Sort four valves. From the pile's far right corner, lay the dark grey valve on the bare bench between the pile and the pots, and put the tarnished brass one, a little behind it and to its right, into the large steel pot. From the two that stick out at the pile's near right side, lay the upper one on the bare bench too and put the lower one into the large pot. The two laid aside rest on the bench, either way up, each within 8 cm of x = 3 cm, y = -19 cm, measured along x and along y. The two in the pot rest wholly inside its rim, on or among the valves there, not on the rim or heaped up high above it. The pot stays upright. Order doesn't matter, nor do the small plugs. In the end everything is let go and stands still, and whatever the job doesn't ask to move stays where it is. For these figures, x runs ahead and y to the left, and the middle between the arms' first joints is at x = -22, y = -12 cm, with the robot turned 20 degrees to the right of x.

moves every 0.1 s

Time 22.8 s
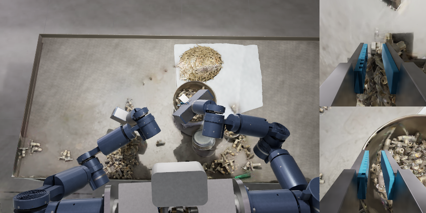C570 R520791361467587536572499569014e607751318 L454820347466593512587536466016e430767295

R463511457498482496500e473508492 L495470497502497496500e503501497
R461516454497482496500 L476468499504493492500e488508494
R462518456497481496500 L460469501505490488500
R463522457498481496500 L446472502506488487500
R464524457498482496500 L442473502507488487500
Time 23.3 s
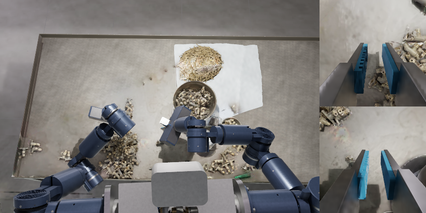C570 R500800335464591519541497591014e592752313 L437802347482597519596521484016e418771292

R465526457497482496500 L439477501507488487500
R465526457497482496500e475488500 L437480500506488487500
R465526458498482496500e473483502 L444483500506490488500
R467525461498482496500 L451485501506491489500
R473525470498486497500 L466490500504493493500
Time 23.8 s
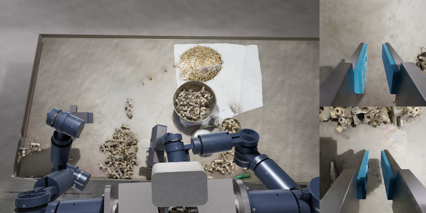C570 R483815312467594503509500600014e578748311 L408792346499596528600501503016e402774287

R477525479499491498500 L479494500502496496500e481498497
R486520490500496499500 L491498500e485498499
R493514497e493490502 L497499500
R497507499e498494502
hold
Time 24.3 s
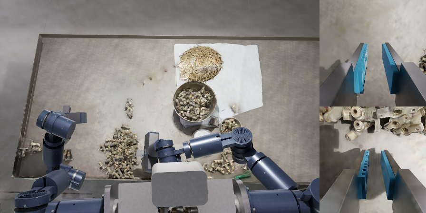C570 R478823308469595501503500600014e571742310 L404791346500596529600498505016e397774286

hold
hold
R495503502499500500500
R489506503
R488506503
R490505502
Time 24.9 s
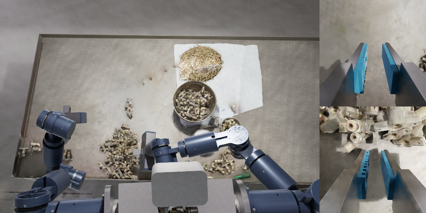C570 R474825309468595500503501600014e567736311 L404791346500596529600498506016e397774286

R492504501
R493504501
R497502501500499501487
R499500501500499501487
hold
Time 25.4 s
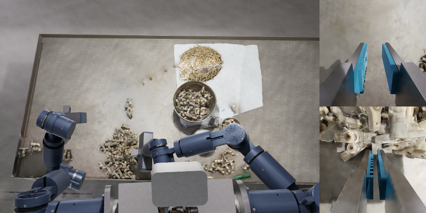C570 R471826308467594500502501600005e562729311 L404791346500596529600498506016e397774286

hold
hold
R501497497
R502495495
R504493495e508509502
